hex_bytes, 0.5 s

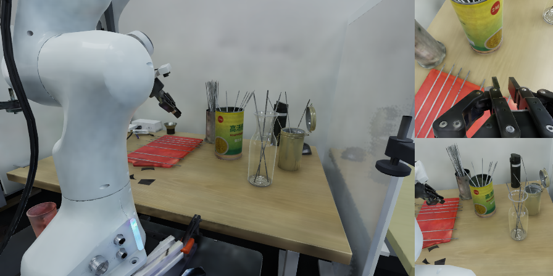R -122 177 876, 63 76 14, 6 14 -99, 21. Camera 386, 0 31 95, 100 0 0

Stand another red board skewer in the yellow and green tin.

5678487C17406718F7C67
